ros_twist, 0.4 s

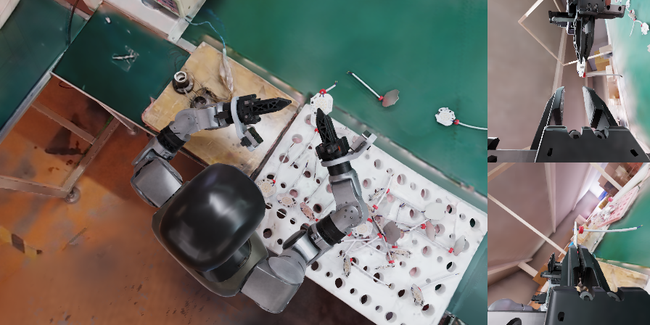R 325 -1 232, 46 85 25, 60 -9 -80, 2. L 291 67 233, 66 -66 36, 50 1 -87, 26. Camera 41 -37 987, 13 11 -98, 66 -75 0

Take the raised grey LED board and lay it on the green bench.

right_twist: {linear: {x: 0.000, y: 0.000, z: 0.000}, angular: {x: 0.00, y: 0.00, z: 0.00}}
right_gripper: {position: 0.000}
left_twist: {linear: {x: 0.065, y: -0.050, z: -0.005}, angular: {x: -0.11, y: -0.24, z: -0.24}}
left_gripper: {position: 0.026}
